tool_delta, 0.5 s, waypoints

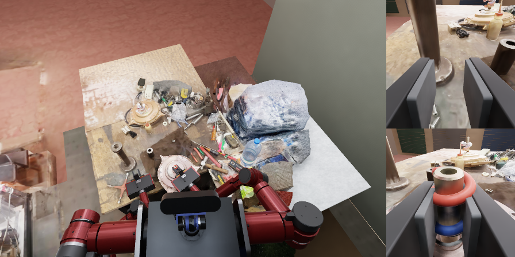R -105 1194 467, -62 18 76, 77 -2 63, 15. L -340 1207 443, -41 30 86, 90 0 43, 21. Camera 1315, 0 85 53, 100 0 0

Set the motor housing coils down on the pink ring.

R492503501499498502485 L500500500500501501501
